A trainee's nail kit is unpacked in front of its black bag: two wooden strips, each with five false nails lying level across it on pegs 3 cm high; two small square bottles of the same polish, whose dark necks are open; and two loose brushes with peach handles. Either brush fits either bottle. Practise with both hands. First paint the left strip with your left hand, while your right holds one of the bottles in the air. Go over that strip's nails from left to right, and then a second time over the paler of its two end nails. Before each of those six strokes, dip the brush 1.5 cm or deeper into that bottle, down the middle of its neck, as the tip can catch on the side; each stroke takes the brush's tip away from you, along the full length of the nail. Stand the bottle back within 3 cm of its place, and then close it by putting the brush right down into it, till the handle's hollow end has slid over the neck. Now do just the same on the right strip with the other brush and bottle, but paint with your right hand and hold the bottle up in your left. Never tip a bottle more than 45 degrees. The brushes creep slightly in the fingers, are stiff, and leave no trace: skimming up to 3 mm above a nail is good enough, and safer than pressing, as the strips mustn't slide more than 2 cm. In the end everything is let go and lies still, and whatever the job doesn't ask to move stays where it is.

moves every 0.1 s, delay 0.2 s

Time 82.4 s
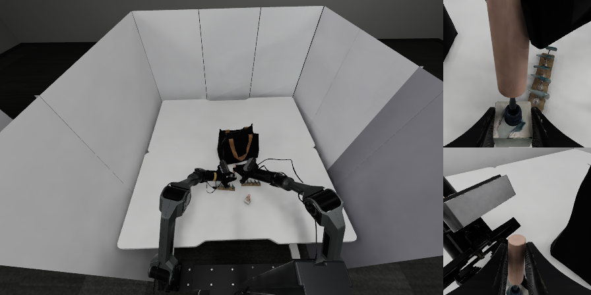C551 R519702376420533550553501585013 L521728377581553524528500404027

hold
R500501500
R500503500
R500506500
R500509500
R500512500
R500514500
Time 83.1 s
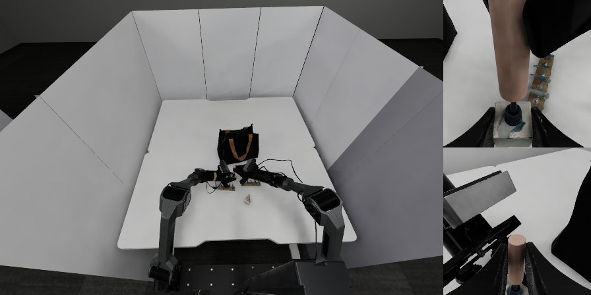C551 R519704376420533550553501585013 L521728377581553524528500404027

R500511501
R500507501
R500503501
hold
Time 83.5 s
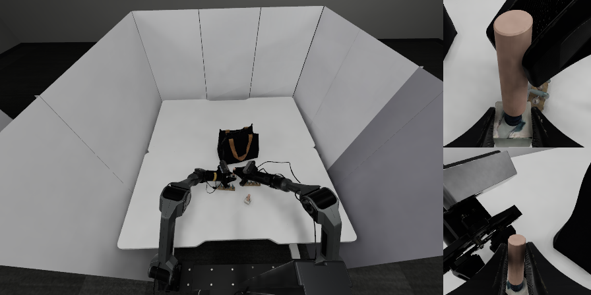C551 R519709376420533550553501585013 L521728377581553524528500404027

hold
hold
hold
R501490502502500500490
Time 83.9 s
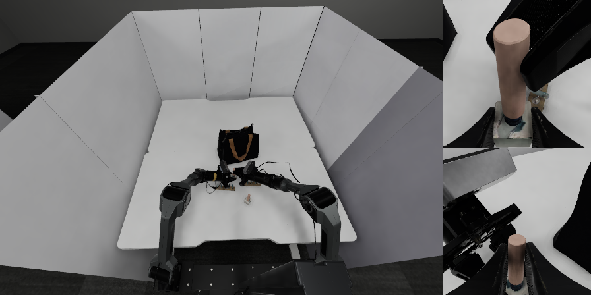C551 R519709376420533550553501585013 L521728377581553524528500404027

R501481505503500500490
R501473504
R502465504
R507471502
R510480500501502500490
R520501490
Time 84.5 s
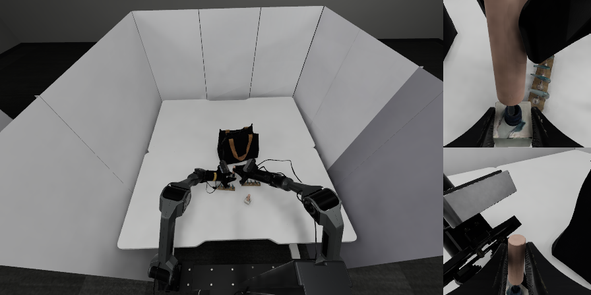C551 R518702376419531549552501585013 L521728377581553524529500404027

R530518481500501499490
R537535474
R539542473500501500490
R529535481
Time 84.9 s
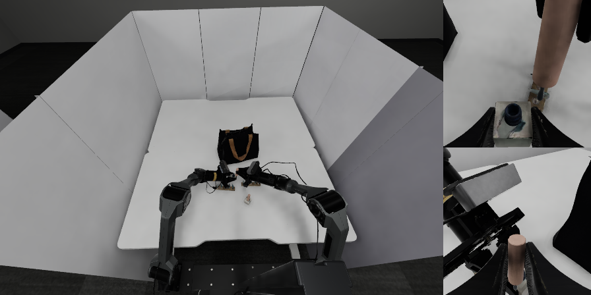C551 R525707370419533549552502585013 L521728377581553524529500404027

R520530489
R510517502
R504507511502500500490
R502502512
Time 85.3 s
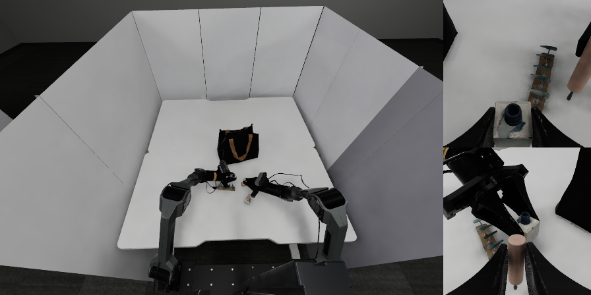C551 R533718364419533549552502585013 L521728377581553524529500404027

R502501509
R502501505
R502500503
R502498503
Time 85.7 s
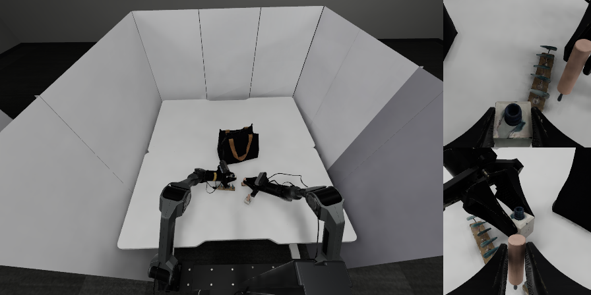C551 R533719366419532549553502585013 L521728377581553524529500404027

R502498504
R502498504
R502498504
R501498502
hold
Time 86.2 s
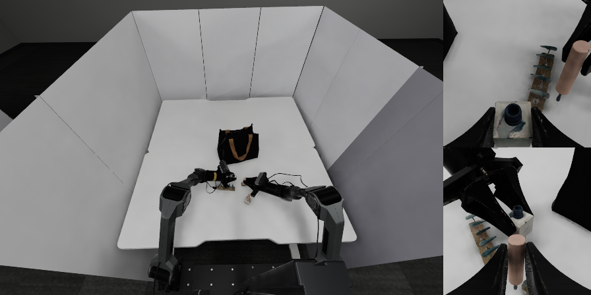C551 R533719367420532550553501585013 L521728377581553524529500404027

hold
hold
R500500501
R501499503
